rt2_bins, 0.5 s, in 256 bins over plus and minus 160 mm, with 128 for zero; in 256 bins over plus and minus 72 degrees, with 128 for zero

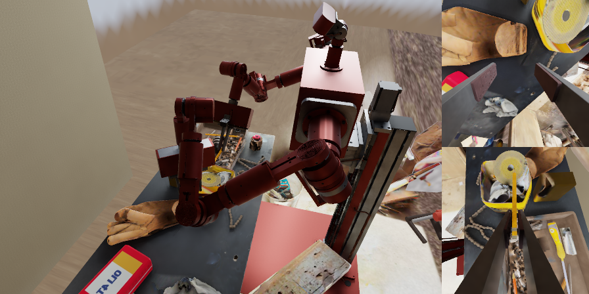R 332 63 137, 9 59 -80, 99 -15 0, 8. L 366 319 157, -1 0 -100, -82 -57 1, 59. Camera 86 934 865, 21 -75 -63, -96 -27 -1

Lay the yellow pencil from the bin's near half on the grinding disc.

0 130 191 121 128 129 126 255 128 128 128 128 128 128 93
